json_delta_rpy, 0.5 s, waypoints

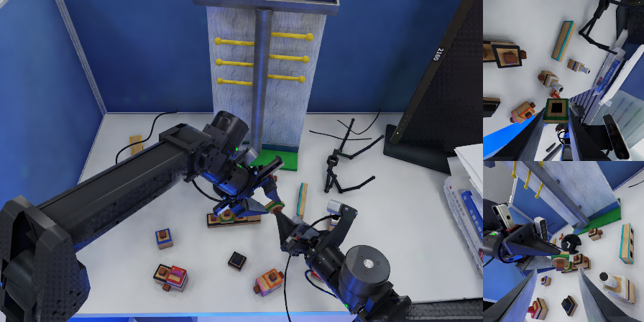R 326 -107 140, 86 49 -13, 24 -63 -74, 59. L 363 -76 139, -2 -67 -74, 21 -73 66, 31. Camera -2 2 703, 65 -3 -76, -3 -100 1

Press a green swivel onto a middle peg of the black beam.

{"right": {"position": {"x": 0.1, "y": -0.1, "z": -1.0}, "rotation": {"roll": 0.0, "pitch": -0.1, "yaw": -0.1}, "grip": 0.66}, "left": {"position": {"x": 0.5, "y": -1.6, "z": 9.7}, "rotation": {"roll": -0.9, "pitch": -1.2, "yaw": -0.5}, "grip": 0.00}}
